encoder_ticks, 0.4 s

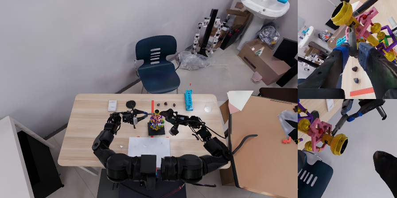R joints 35 55 -42 100 -52 12 40, 330 -56 296, 38 84 -39, -3 43 90, 80. L joints -41 -37 48 58 23 -26 -63, 360 47 258, 20 -97 -11, -68 -5 -73, 10. Camera -139 9 1249, 53 2 -85, 1 -100 -2
2444,2678,1572,3183,1454,2181,2503,80,1578,1627,2590,2703,2313,1749,1332,10

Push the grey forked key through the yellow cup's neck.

2444,2678,1572,3183,1454,2181,2503,80,1577,1641,2591,2703,2314,1749,1340,0
